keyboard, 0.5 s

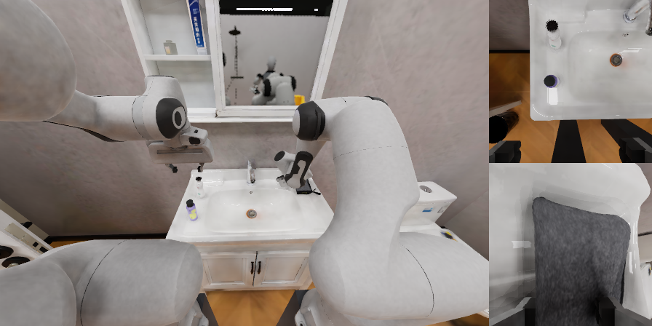R 346 629 713, 57 81 14, 82 -56 -13, 40. L -203 308 425, 1 100 2, 100 -1 3, 78. Camera 612, 0 55 83, 100 0 0

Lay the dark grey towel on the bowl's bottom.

R> a2 r17 s1 x40
